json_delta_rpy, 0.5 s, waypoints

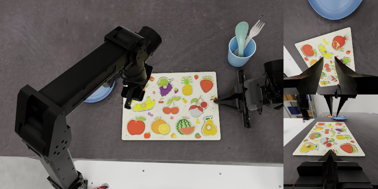R 266 -110 13, -3 93 -37, 100 3 0, 0. L 280 117 72, -8 1 -100, 97 -25 -8, 31. Camera -3 1 842, 33 14 -93, 4 -99 -13

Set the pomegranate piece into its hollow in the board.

{"right": {"position": {"x": 0.1, "y": -3.1, "z": -7.7}, "rotation": {"roll": -2.2, "pitch": 0.0, "yaw": -0.5}}, "left": {"position": {"x": 15.1, "y": 134.3, "z": 2.2}, "rotation": {"roll": 1.2, "pitch": 4.2, "yaw": 6.3}, "grip": 0.38}}
